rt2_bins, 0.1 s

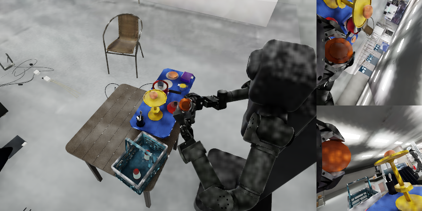R 384 3 345, 69 68 25, -10 43 -90, 81. L 373 24 361, 35 -94 0, -82 -31 48, 74. Camera 228 750 1192, 26 -60 -75, -92 -39 0

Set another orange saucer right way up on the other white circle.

0 129 125 127 125 127 127 160 125 136 128 128 128 128 77
